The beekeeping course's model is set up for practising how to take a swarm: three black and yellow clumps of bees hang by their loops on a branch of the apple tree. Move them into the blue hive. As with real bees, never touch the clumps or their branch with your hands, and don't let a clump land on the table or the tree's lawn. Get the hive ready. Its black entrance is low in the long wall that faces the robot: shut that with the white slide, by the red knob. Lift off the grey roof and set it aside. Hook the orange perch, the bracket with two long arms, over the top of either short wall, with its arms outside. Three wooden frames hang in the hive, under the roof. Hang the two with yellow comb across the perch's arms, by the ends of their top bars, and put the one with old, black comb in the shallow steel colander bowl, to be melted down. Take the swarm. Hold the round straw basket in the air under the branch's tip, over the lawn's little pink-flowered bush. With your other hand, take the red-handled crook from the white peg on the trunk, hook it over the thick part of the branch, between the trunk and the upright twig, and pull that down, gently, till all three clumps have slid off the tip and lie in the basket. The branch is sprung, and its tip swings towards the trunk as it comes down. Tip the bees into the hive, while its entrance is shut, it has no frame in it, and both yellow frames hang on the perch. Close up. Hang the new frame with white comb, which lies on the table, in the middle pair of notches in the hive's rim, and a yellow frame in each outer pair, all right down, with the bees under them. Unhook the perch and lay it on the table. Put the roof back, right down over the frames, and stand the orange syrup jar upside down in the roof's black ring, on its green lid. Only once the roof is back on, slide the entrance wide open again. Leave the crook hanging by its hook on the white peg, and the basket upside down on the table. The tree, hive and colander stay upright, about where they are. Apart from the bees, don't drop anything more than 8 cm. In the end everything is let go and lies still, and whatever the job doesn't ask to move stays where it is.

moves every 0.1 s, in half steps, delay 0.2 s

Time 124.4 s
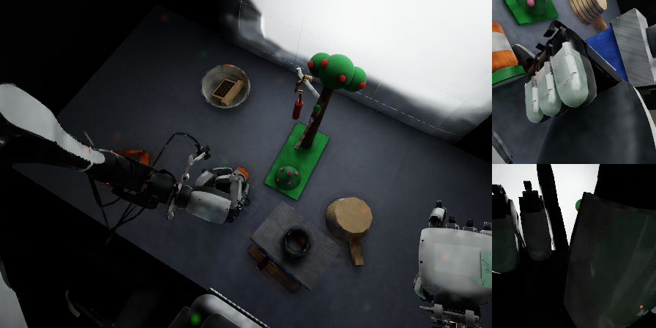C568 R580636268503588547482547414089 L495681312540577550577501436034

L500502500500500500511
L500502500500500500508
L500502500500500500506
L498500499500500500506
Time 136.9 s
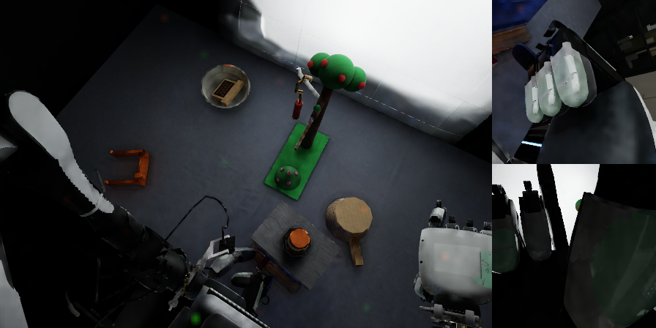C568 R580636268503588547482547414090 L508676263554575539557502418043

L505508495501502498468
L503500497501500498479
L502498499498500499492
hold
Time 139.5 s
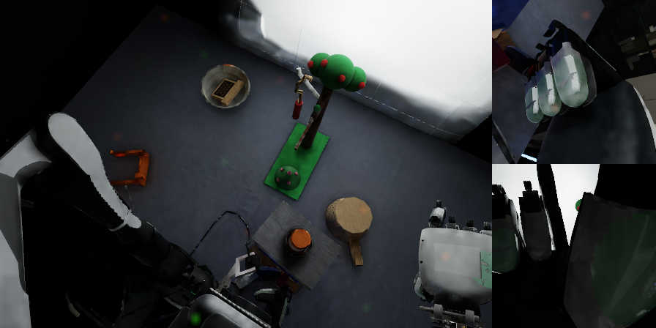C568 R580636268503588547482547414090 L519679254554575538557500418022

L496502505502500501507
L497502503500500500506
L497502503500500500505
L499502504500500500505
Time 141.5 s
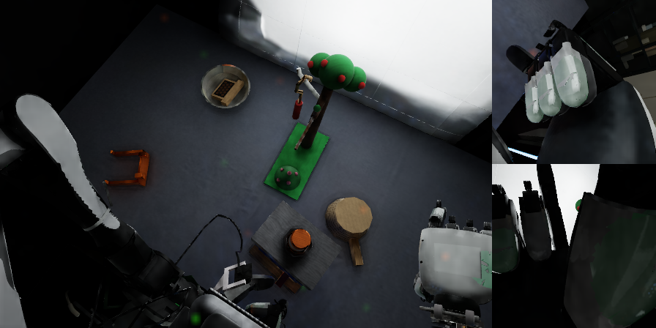C568 R580636268503588547482547414090 L515665249555574537556500417028

hold
hold
hold
hold
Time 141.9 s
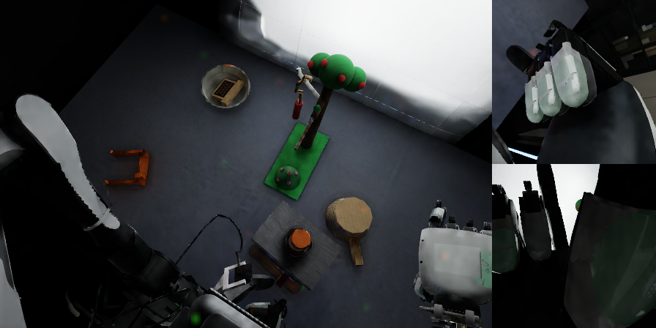C568 R580636268503588547482547414090 L515665250555574537556500417028

hold
hold
hold
hold
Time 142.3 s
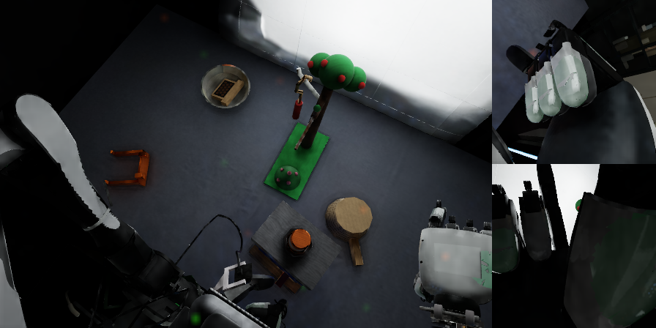C568 R580636268503588547482547414090 L515665250555574537556500417028

done
